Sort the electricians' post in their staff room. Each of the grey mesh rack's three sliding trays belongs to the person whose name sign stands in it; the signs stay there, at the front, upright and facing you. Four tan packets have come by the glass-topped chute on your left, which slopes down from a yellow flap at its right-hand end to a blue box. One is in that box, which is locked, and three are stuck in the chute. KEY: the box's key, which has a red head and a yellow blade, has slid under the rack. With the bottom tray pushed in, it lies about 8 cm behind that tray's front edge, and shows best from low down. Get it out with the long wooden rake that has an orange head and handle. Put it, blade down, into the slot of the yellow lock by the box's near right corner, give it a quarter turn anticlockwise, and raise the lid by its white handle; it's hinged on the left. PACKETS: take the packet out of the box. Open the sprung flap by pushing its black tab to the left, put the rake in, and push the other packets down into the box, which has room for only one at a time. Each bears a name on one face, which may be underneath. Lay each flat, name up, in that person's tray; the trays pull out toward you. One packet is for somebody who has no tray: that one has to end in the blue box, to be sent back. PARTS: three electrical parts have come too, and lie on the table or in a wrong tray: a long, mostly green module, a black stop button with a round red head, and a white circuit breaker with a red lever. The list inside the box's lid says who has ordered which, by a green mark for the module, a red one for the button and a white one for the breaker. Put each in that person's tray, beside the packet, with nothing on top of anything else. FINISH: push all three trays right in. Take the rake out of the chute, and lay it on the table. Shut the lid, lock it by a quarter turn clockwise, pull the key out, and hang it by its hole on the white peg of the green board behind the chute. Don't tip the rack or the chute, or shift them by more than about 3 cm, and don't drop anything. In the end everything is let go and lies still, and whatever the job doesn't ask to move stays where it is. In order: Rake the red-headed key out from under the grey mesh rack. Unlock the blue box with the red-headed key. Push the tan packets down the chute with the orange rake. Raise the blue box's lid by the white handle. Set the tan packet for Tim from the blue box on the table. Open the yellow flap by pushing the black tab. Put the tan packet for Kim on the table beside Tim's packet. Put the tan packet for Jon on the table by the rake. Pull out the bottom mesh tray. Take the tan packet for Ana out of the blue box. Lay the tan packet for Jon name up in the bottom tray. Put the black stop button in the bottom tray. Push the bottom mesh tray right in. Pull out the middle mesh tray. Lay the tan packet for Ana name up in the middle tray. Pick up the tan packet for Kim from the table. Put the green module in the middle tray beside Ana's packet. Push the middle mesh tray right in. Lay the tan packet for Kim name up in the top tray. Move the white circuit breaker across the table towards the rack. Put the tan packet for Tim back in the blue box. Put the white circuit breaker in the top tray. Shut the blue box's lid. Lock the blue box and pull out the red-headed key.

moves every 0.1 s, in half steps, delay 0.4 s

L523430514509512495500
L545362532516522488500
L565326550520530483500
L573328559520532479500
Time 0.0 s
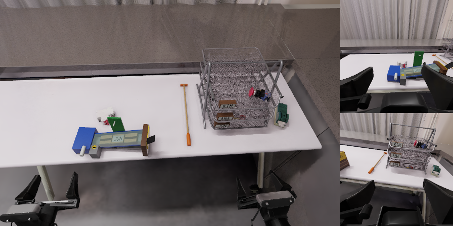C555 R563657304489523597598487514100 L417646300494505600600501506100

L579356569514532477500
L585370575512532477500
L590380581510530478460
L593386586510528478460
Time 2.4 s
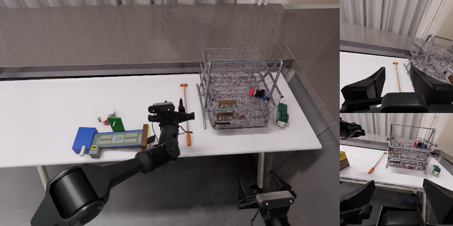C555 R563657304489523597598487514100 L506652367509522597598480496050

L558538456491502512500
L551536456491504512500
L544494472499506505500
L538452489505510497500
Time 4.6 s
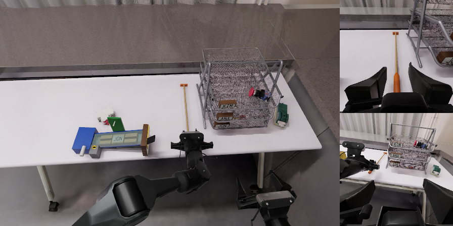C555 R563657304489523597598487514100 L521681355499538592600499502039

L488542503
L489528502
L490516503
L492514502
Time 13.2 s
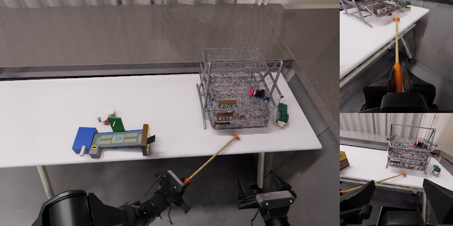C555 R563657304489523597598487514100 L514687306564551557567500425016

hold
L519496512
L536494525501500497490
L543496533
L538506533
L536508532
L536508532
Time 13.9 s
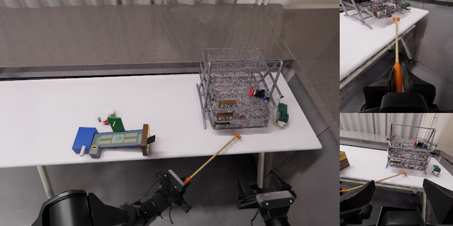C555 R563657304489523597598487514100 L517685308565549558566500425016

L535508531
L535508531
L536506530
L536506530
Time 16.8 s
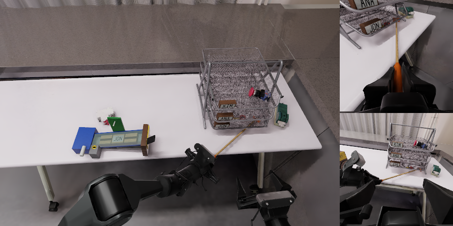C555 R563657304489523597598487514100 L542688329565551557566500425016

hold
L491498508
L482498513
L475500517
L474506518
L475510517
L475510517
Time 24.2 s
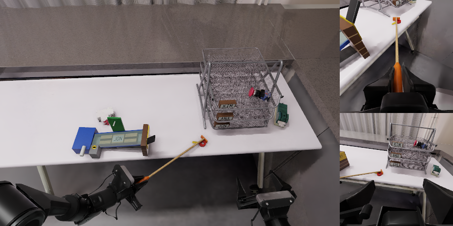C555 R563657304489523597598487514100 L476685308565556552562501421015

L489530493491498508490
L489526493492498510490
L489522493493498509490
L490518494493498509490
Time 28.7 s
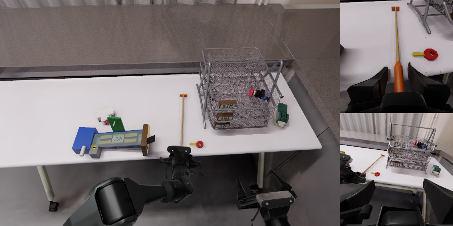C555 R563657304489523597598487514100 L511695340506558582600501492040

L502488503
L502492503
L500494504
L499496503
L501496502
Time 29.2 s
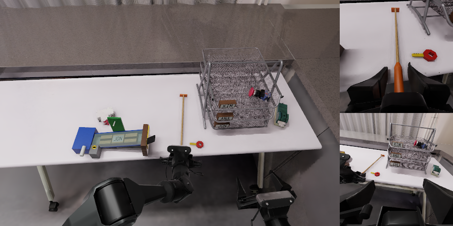C555 R563657304489523597598487514100 L511694340506557582600501492040

hold
hold
hold
R495444508495496491500 L499470487
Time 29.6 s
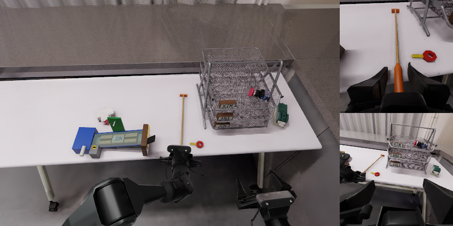C555 R563657304489523597598487514100 L511693340506557582600501492040

R489388513491492482500 L495440473498500501500
R482370529479486473500 L503410482497498476500
R477380539472482465500 L513398495496496451500
R471414552462480460500 L524402516492496423514
R470432560458478457500 L531410528485496409514
R464448568457474458500 L525418530475498403507
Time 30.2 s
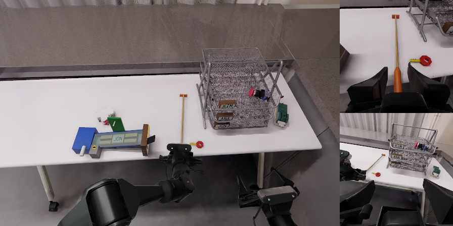C555 R562646305487529595597483518100 L511683339508555583600497493040

R460458573458470460500 L521422523468500403500
R451478578458466465500 L501430509455498406500
R448494580458464465500 L484438500444496410500
R444518582459462466500 L461448486432492417500
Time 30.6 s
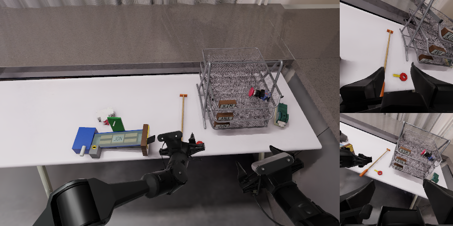C555 R557635314485553583588468536100 L515665344528549582587451499054

R439536581457460467500 L444456477422488423500
R436562576459458471460 L434460463415482427500
R434576572460458472460 L427460452411480429500
R432594562460456475460 L429474447414476442500
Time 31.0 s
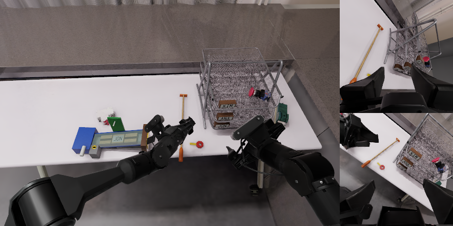C555 R548636328484576563572465560100 L512650347551547572550416520054

R432602554460454475478 L431488443418478453500
R436606538462456479490 L440508450429478470500
R443606525464458482500 L446520456436478478500
R454592509466462486500 L469524472454484485500
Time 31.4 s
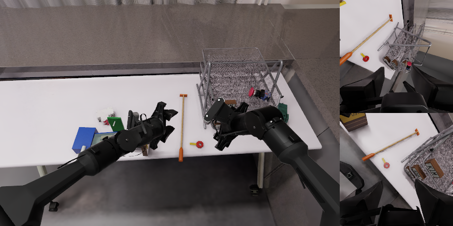C555 R538652343486591539550472582053 L498639343562551559511419558054

R461578498470466488500 L492524479469492491500
R474558483473472490500 L508524486480496493500
R480544475474476492500 L513524490483498494500
R491508473481484495500 L514524492484498493500
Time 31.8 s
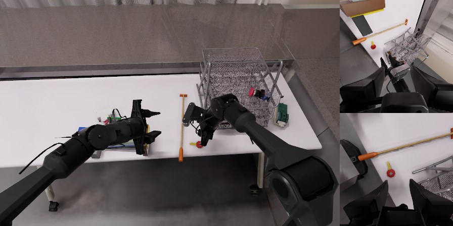C555 R528677351490598516527487595044 L487637338562559552494438578054

R496476477489490497500 L515524491484500493500
R498454478493494500500 L514522492487500494500
R499448479496496500500 L510520494488500496500
R503450477496496500500 L507514496495500499500
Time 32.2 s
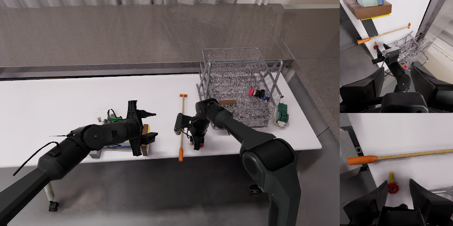C555 R524693351494600503514498599044 L486637337561561551493440580054

R503450477496498500500 L505508497
R504454479
R503466482
R503482486
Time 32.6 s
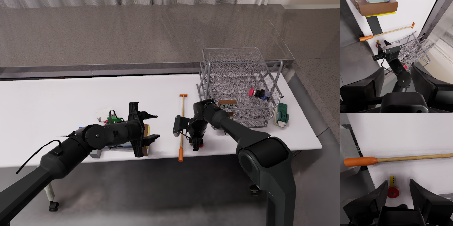C555 R523694350494600503513498599044 L488639336563562548491445583054

R504494491
R501500495
hold
hold
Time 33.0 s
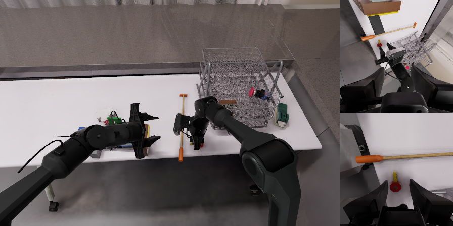C555 R523688349494600502512499599044 L488640336563562547491445583054

hold
hold
R500520496497498499484
R501542490497498499484
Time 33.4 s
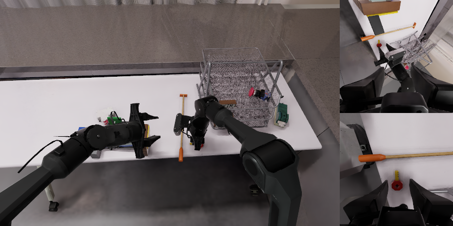C555 R524688348494600501512500599044 L488640336563562548491445583054

R501552490497498499492
R500560493
R500554500
R499548503
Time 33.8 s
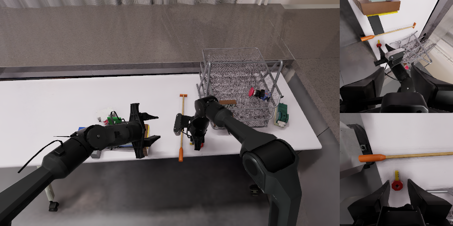C555 R524688347494600500512501599029 L488640336563562548491445583054

R499536503
R500524500500498500500
R500518500
R502516499
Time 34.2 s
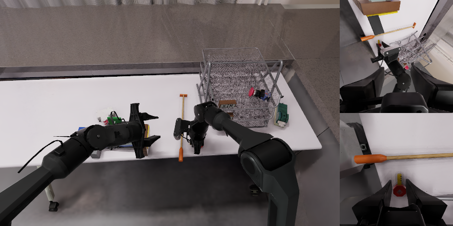C555 R524695347494600500511501599028 L488640336563562548491445583054

R502516499
R502516499
R501514497
R501510497
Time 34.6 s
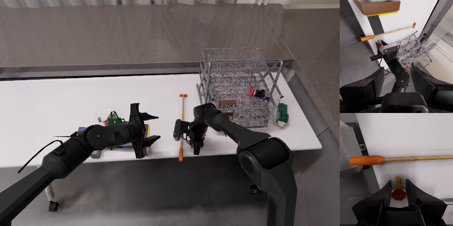C555 R523696347494600500510500599028 L488640336563562548491445583054

R502508499499500498471
R502508499499500498471
R502506499499500498486
R502506499499500498492
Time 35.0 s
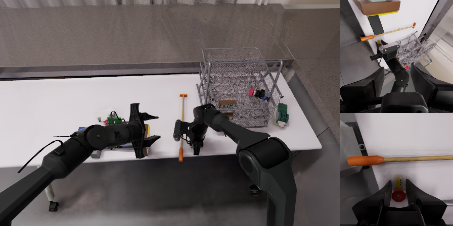C555 R523697347494600500510500599028 L488640336563562548491445583054

R503506498499500498492
R502506499499502498492
R502506499
R502506499
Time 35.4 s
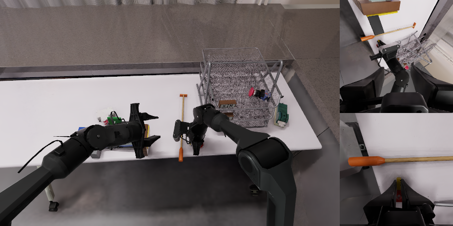C555 R523697347493600500510500599008 L488640336563562548491445583054

R502504499
R502504499
R502504499
R502504499
R502504499
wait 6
R502472496498502501492
R502440492497506502492
R484424489497538514492
R462410490499572526492
R446406495499596538492
R440414494497606541492
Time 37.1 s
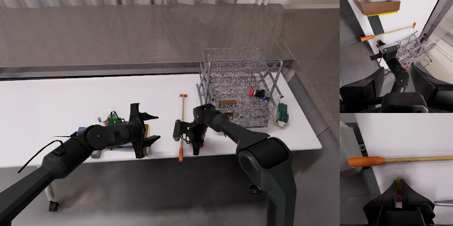C555 R523697346494600499511502599008 L488640336563562548491445583054

R442420497492608545492
R443420502491608547492
R445416505488608549492
R446412507486606550492
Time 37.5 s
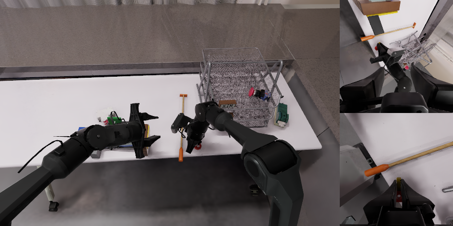C555 R518688344482598500553509584008 L488640336563562548491445583054

R450410509481606551492
R453408512478604553492
R459408513476604554492
R462406514476602557492
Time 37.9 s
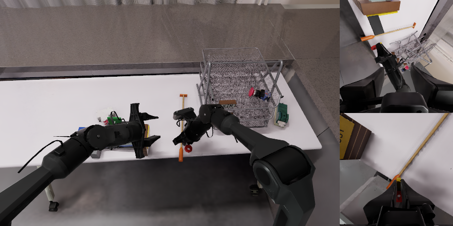C555 R510682343466594507588529538008 L488640336563562548491445583054

R467404515472600559492
R468402517470598560492
R473404516469594561492
R478404518470590560492
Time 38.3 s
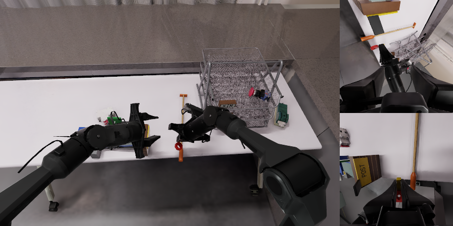C555 R505674343453587516584549478008 L488640336563562548491445583054

R482406520474576555492
R485408521480566552492
R488424519492542537492
R490438515502524522492
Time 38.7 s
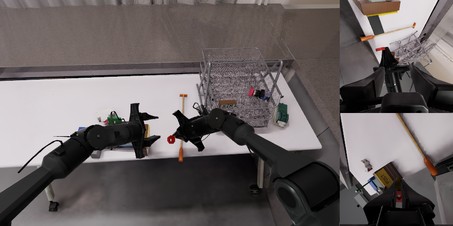C555 R502666344444578527545556431008 L488640336563562548491445583054

R494448513508510514492
R494450513511506510492
R496452512512504509492
R494452513512504509492
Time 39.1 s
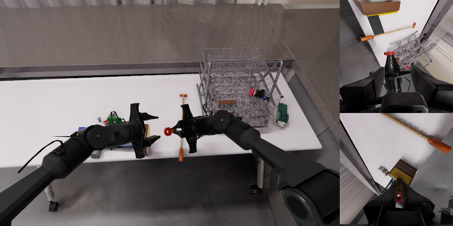C555 R501661345440572534514551415008 L488640336563562548491445583054

R494458510510502508492
R495472508508500505492
R497482507
R498492504
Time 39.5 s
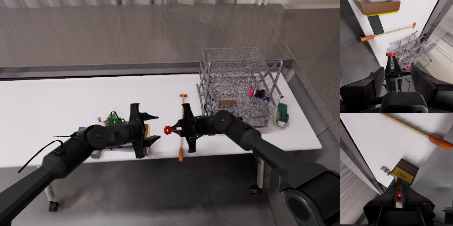C555 R501658346439570536511553416008 L488640336563562548491445583054

R499496503
hold
hold
hold
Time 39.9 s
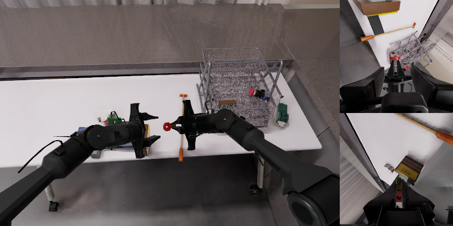C555 R500655347438568538510556417008 L488640336563562548491445583054

hold
L516514516499500498492
L534528529501500497492
L545536536501500497495
L549534539
L542526531
L534520526
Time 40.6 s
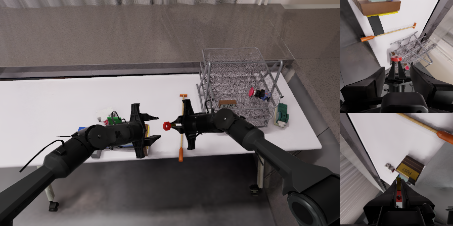C555 R500654347437568538510556418008 L490643337562562547492445583047

L521506515
L512496509
L507486503
L505484501
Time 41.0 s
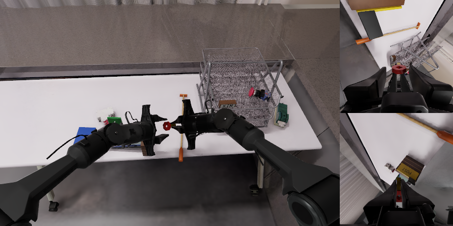C555 R500654347437568538510556418008 L496650342562563547491446584046

L505484501
L506484499
L504486500
L503490498
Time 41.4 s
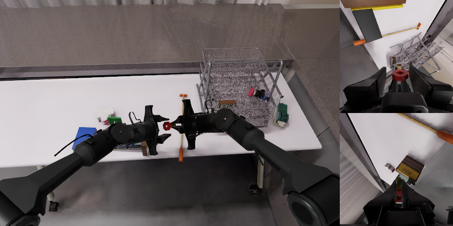C555 R500654347437568538510556418008 L497652343562562548491445583046

L503492498500502500460
L501496497498500501460
L501498497498500501468
L500498496498500501471
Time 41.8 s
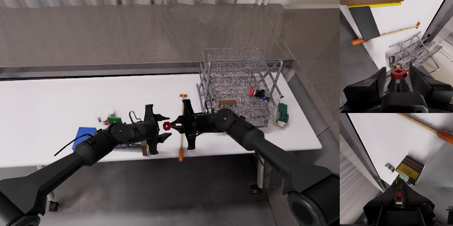C555 R500654347437568538510556418008 L497651344563561548491445583046

L500498496500502500471
L501498497499500498471
hold
hold
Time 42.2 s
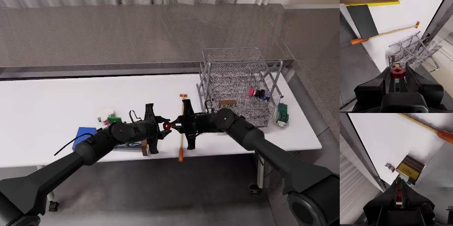C555 R500654347437568539510556418008 L498650344562562548491445583029

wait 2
R500502500500500500516
R500502500500500500516
R500502500500500500512
L498504504
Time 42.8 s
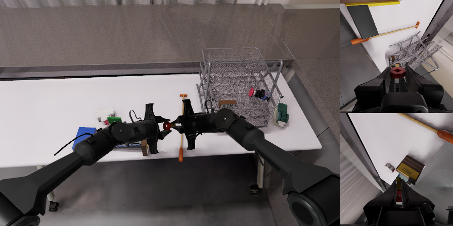C555 R500654347437568539510556418008 L498650344562562548491445583029

L496504505
L496504505
L498504504
L498504504
